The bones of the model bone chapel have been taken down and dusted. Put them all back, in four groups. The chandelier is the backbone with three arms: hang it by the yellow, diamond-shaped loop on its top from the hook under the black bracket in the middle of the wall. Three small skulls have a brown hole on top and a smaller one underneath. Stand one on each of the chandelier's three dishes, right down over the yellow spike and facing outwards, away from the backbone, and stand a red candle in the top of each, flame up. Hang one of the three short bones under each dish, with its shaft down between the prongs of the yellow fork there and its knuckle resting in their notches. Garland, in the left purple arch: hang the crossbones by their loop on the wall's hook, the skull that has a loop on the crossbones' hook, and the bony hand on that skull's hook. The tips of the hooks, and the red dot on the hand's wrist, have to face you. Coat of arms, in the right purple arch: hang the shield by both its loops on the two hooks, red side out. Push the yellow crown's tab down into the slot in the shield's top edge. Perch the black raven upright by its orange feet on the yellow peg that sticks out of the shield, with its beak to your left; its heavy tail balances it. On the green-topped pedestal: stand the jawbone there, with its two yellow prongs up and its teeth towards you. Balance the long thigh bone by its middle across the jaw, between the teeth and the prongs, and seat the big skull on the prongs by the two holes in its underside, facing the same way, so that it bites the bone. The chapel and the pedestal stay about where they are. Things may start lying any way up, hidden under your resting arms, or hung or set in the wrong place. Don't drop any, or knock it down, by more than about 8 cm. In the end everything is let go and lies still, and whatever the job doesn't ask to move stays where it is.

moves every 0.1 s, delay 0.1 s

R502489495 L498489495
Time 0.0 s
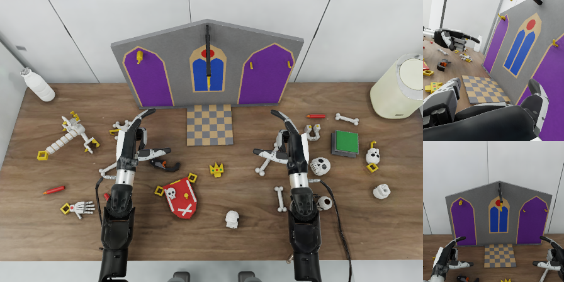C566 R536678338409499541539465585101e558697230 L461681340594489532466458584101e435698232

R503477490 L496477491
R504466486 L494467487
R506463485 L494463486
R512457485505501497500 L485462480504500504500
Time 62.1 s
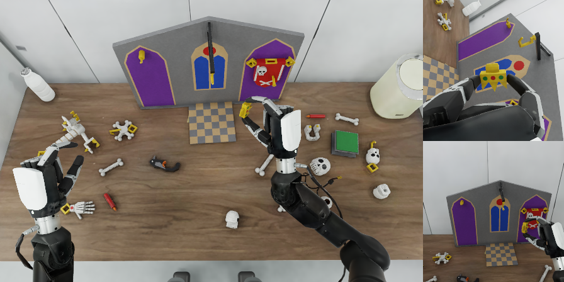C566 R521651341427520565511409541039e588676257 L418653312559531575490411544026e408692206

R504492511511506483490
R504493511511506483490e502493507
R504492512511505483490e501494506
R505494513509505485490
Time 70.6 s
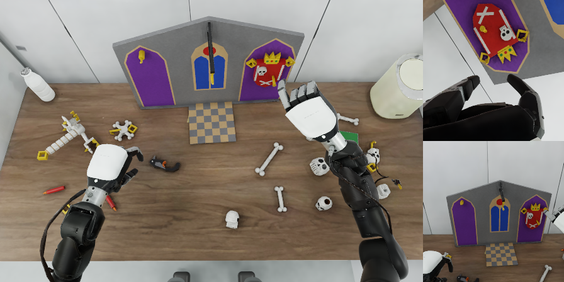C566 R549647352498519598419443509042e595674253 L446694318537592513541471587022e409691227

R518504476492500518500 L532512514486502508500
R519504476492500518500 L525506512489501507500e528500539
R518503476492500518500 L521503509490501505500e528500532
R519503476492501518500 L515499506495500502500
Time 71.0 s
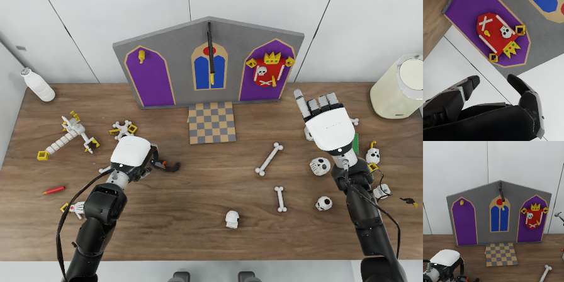C566 R556647343491528596435425515043e596679243 L454699321527596495544492589022e417691239

R519502476492501518500 L508497504
R519502475492501519500 L503498502
R520502475493501519500 L501499500
R520502475493501518500
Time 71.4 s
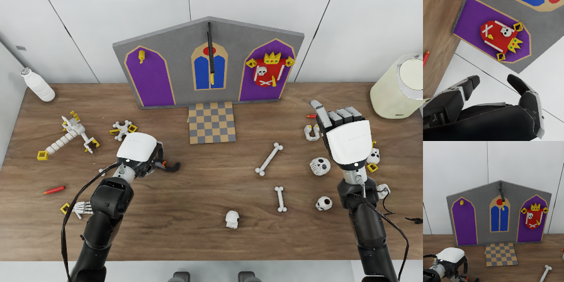C566 R562647334482534592456413523043e596683232 L456698322526596495544493590022e421692242

R521502476492501518500
R520502476492501518500 Le508503500
R520502475493501518500 Le508503500
R519502475493501518500
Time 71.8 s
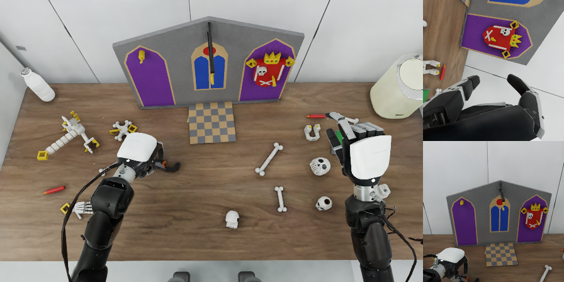C566 R569647325472536589479407532043e595685222 L456698323526596495544493590022e421692242

R518502478493501517500
R513502484495500511500
R510502487495500509500
R509501488495500509500
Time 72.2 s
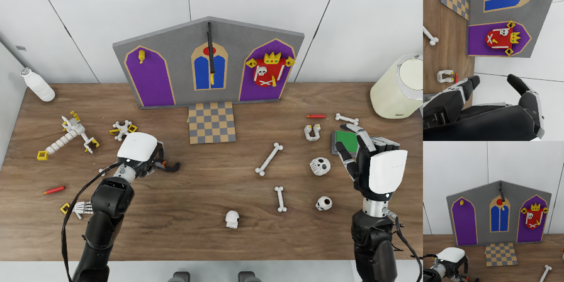C566 R574648319465537586497408538043e594687214 L456698323526596495544493590022e422692242

R508500488496500508500
R507500490497500506500
R505501494498500504500
R504501495498500504500
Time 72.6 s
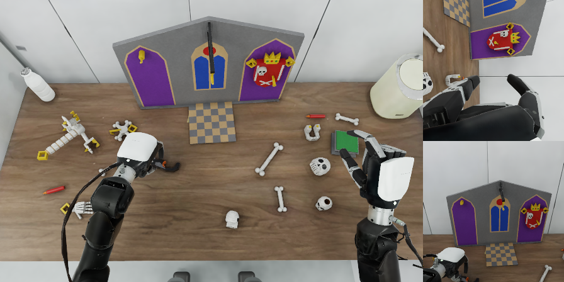C566 R576648315462537585504409541043e594687209 L456698322526596495544493590022e422692242

R504501494497500506500
R505501493497500506500
R505500493497500505500
R503500496498500503500
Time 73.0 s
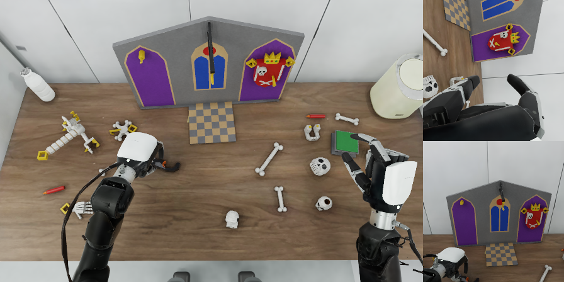C566 R578648313459536584511411544043e593687207 L456698322526596495544493590022e422692242

R501500498
hold
hold
L506508498
L510515497
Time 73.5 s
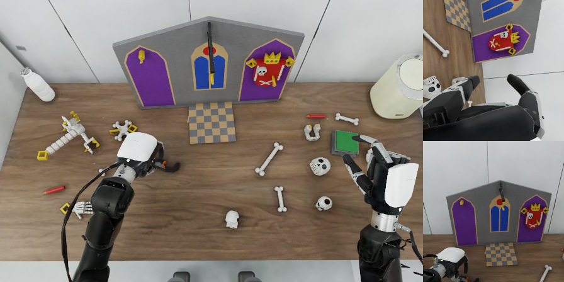C566 R578648313459537583511411545043e593687206 L456698323526597496543493590022e423693242

L510515496
L510514495
L508512497
L508511497
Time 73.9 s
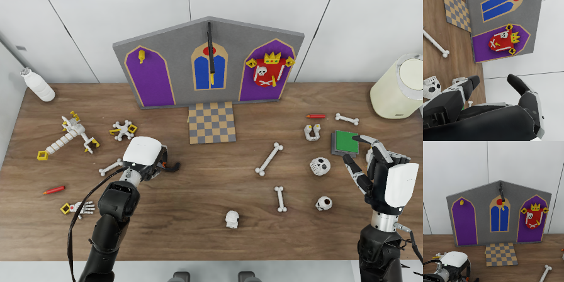C566 R578648313458537583512411545043e593687206 L459703321526596495543493590022e426694239

L507509498e512505494
L506508498e512505494
L506507499
L505507499
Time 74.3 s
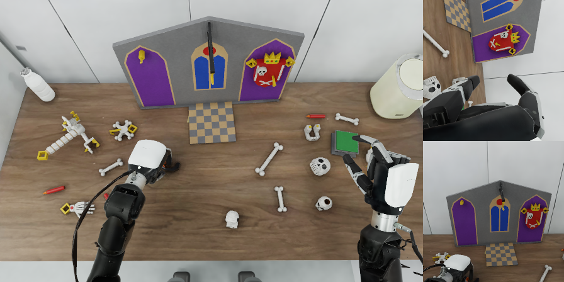C566 R578648313458537583512411545043e593687206 L462707320526596495544493590022e429696237

L504507499
L504505499
L503503499
L503502499
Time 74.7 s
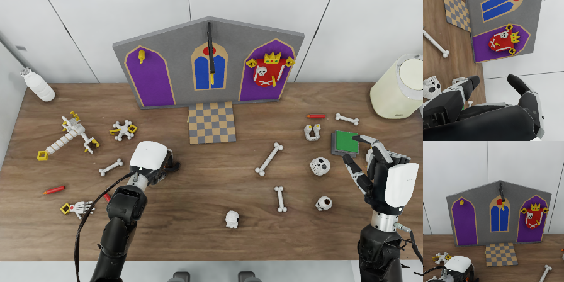C566 R578648313458537583512411545043e593687206 L462708320526596496543492590022e430696236

L502502499
L502503499
L502502499
L502502499
L501502499
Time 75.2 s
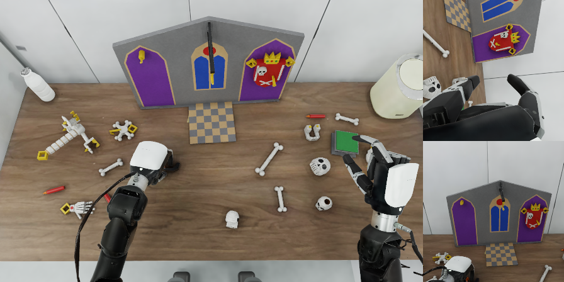C566 R578648313458537583512411545043e593687206 L462708320526596496543492590022e430696235

L501502499
L501502499
L501502499
L501502499
L501502499
L501502499
L501502499
L501502499
L501502499499500500482
L501502499499500500482
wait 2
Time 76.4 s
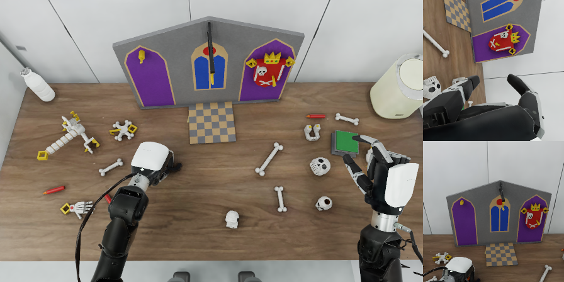C566 R578648313458537583512411545043e593687207 L463709320526596495544493590007e430696236

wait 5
R500512509498499504496 L499486501
R500524519496499508500 L499473501
R501523518496499507500 L500474503
R495524518496498508500 L499479518499500498499
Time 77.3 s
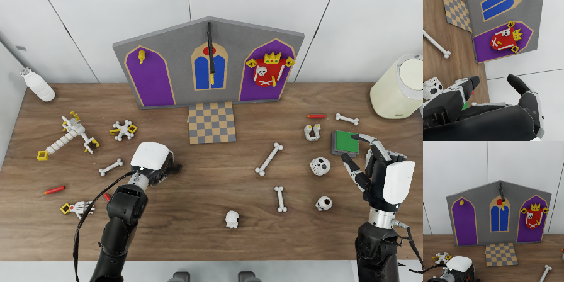C566 R579655317456537582518415549043e591688208 L463704319526596493544495590007e430695240

R492525520495496509500 L496489527494500496499
R490530523494495510500 L492491535492498497499
R487528522493495509500 L497487539495498496499
R483524520493494509500 L506484540499499493499
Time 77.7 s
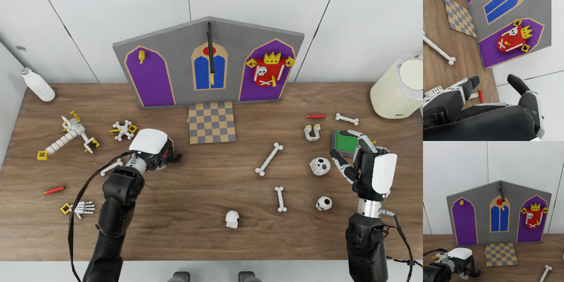C566 R577664324447537577525421556043e588690213 L463702329532593483544502590007e431690250

R481521519493492509500 L511484540501499492499
R479517517494491509500 L516485537503499491499
R478513515494491508500 L523485533505501490499
R476510513494490507500 L527485531506501489499
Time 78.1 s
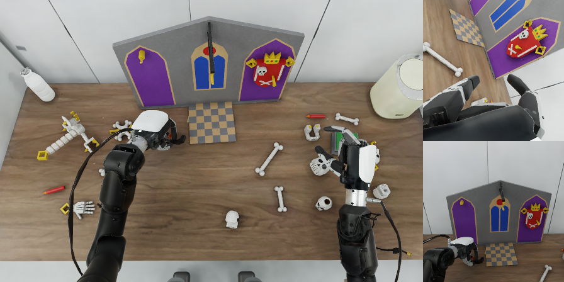C566 R570671330435536567528430565043e586691219 L469697341543589485543495590007e434686260

R475507511495489507500 L529487528507500489499
R474504510495489507500 L531487525507500488499
R475502509495489506500 L531488520507501488499
R473498506495488505500 L532488517507501487499
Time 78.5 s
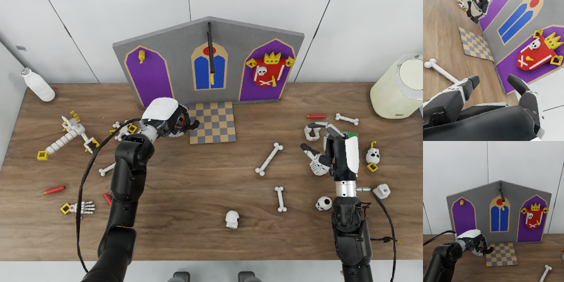C566 R561674333423534554525438575043e586690224 L480693351556582492542480589007e441684263

R471496504495486505500 L533488516507500485499
R477495503497489504500 L527491511505500488499
R475492501497488503500 L527492508504499486499
R470490497496484504500 L530490507505499483499
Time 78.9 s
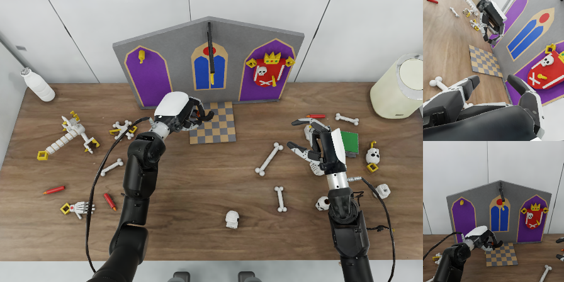C566 R551672334413530538517445582043e587689230 L491689355570571498537467587007e449684263

R466487493496481504500 L531490504503499480499
R467484491496481503500 L529492501501499480499
R468483488496481503500 L523495499499497480499
R468483486496481503500 L519496498498497480499
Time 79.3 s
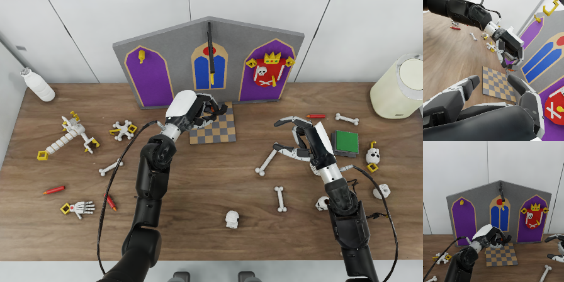C566 R539668330404525512499452588043e588687235 L502685356587550501525456586007e456685261

R467486487495482505500 L515498496497498480499e508505491
R466490490493483506500 L511500495495498480499e504505491
R468503503490491507500 L506505494494498483499
R470514516487498508500 L504506494493499483499
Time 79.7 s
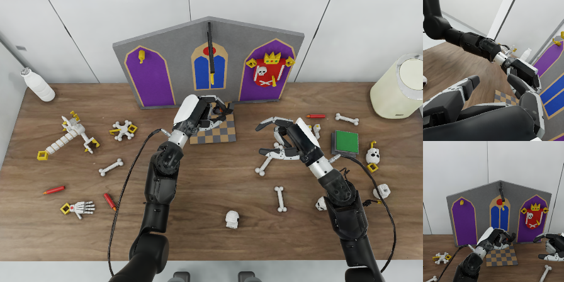C566 R527664326402517490484459590043e587685241 L507684354597524500511456589006e460686258

R480513515490500506500 L502504496495499489499
R487518516492504503500 L500503497495499491499
R492523520492508502500 L499502496495500489499e496504496
R493528523491510501500 L499502496494500488499e494504496
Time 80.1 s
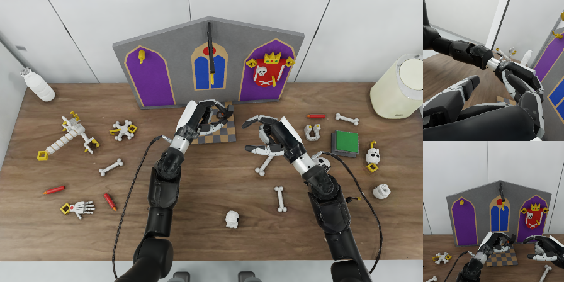C566 R521671333401509493491470595043e580687244 L508683352600506498504461592006e461687256

R494532521491510501500 L498507494493501490499
R495532518492510500500 L495506495493501490499
R495531515493510499500 L495505495494500491499
R496520509496506499500 L496504497496500495499
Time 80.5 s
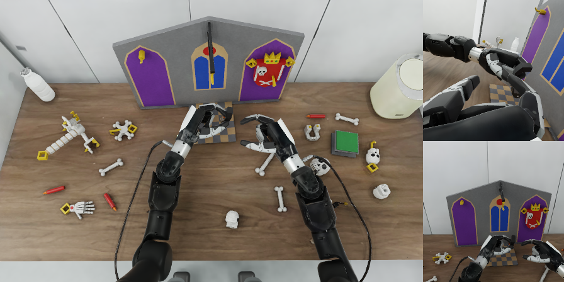C566 R520682340401509507505480598043e574690244 L508685350600492496501469595006e461689254

R497516506497505500500 L496503496496501493499e492503497
R499517507496505499500 L497501495495502491499e491503498
R499518506496505499500 L498505495495502493499
R499516505497504498500 L495506497495500495499
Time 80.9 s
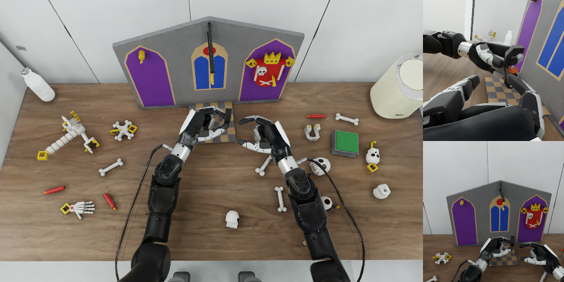C566 R520687343401510512511484598043e570691244 L508684347598480494500474597006e460689253

R499510503499503499500 L495504496495501493499
R499505501 L494501494495502491499
R499503500 L494500494495503491499e490503497
R499502500 L495502496497502495499e489503499
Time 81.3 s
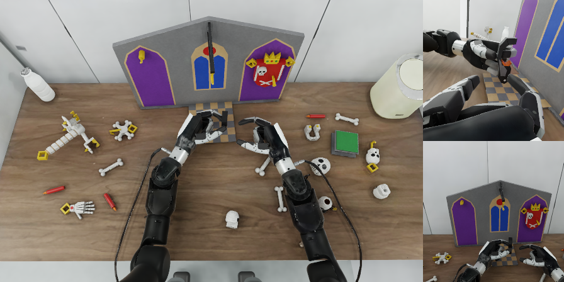C566 R520690343402510514513486598043e569691243 L507684345594467493501481598006e459690252

L496504496497502497499
L494502496496502494499
L495501497497502495499
Re505498502 L496502499
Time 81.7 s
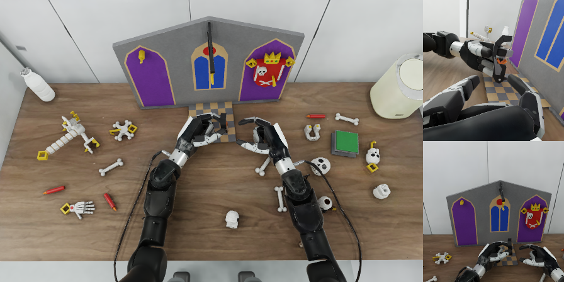C566 R520690343402511515513485598043e569691243 L507684343591461490504484599006e457691251

Re505498502 L497502501
L497501501
R502499501 L497501501
L497501501
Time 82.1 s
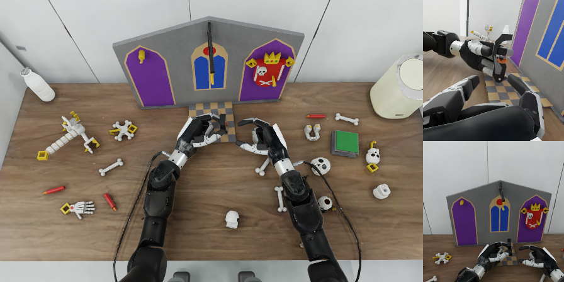C566 R519691343402511515513486598043e569691243 L506684343591461491504485599006e457691251

L498500501
hold
hold
hold
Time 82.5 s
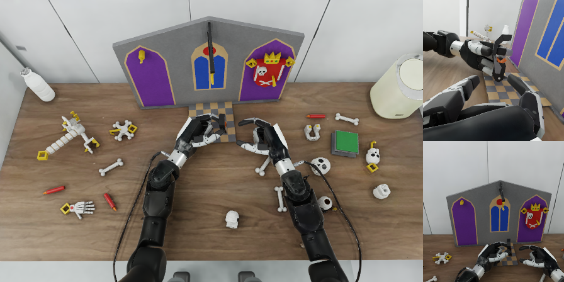C566 R520691343402511515513486598043e569691244 L506685343592461491503485599006e457691251

hold
R491499505506498498500
R484498510511497496500
R486499509509498496500
R485499507504499499500
R485501505
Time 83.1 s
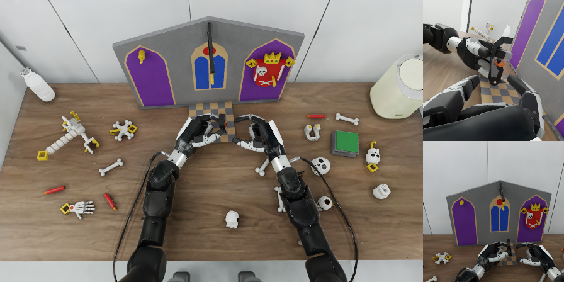C566 R516690346402513514510475596043e567690247 L506685343592461491503485599006e457691251

R485502504
R487500502
R489500502
R490500502
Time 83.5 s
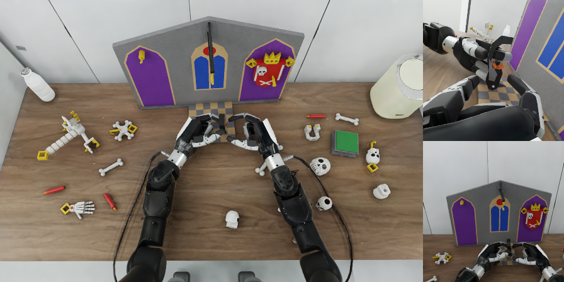C566 R512691347402513514510475596043e564690249 L506685343592461491503485599006e457691251

R490500502
R489500502
R491500502
R493500501
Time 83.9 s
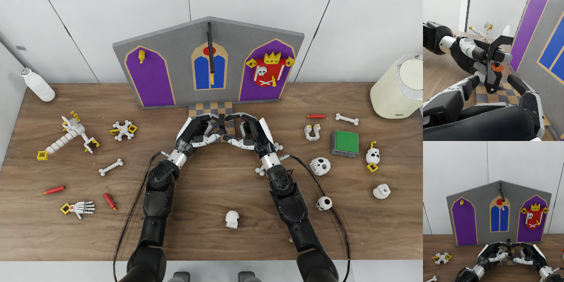C566 R509691348402513514510475596043e563690250 L506685343592461491503485599006e457691251

R496499501
R498499501
R498499500
hold
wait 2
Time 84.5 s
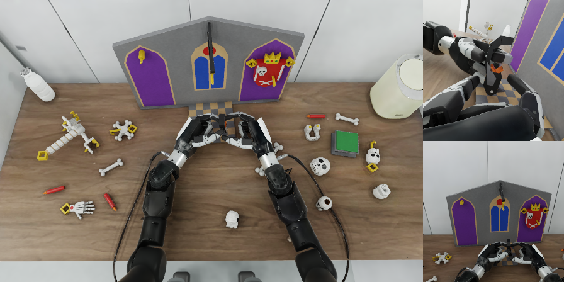C566 R508691348402513514510475596043e562690250 L506685343592461491503485599006e457691251

hold
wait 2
R500500500500500499460
R500500500500500500460
R500501501500500500482
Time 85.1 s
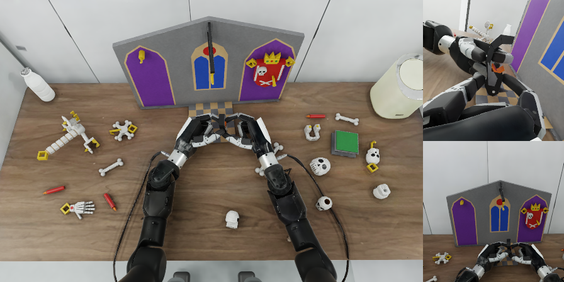C566 R508691348402513514510475596024e562690250 L506685343592461491503485599006e457691251

R501500501500500500482
R500499500500500500482
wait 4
L500500500500500500527
L500500500500500500527
L500500500500500500515
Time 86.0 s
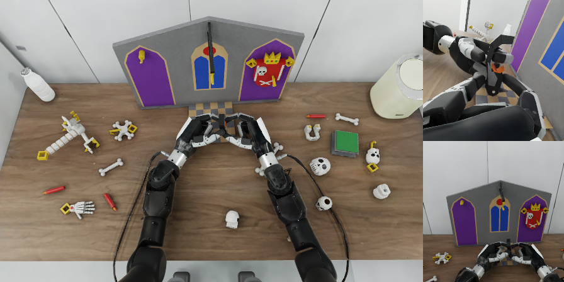C566 R508692348402514514510475596024e562690250 L506685343592461491503485599018e457691251

L500500500500500500506
hold
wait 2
L490500500
L480500500
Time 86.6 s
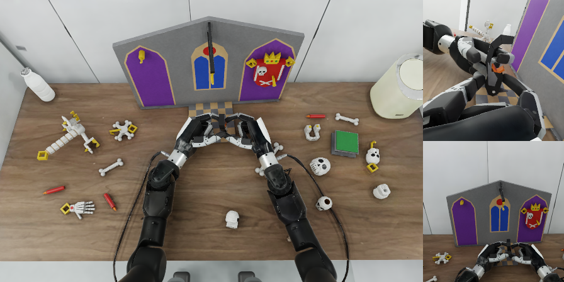C566 R508692348402514514510475596024e562690250 L505685343591461491504485599020e456691251

L471502502501499501500
L466502503
R503498501504500497490 L465496507504496504500
R506496502508500493490 L464490512507493508500
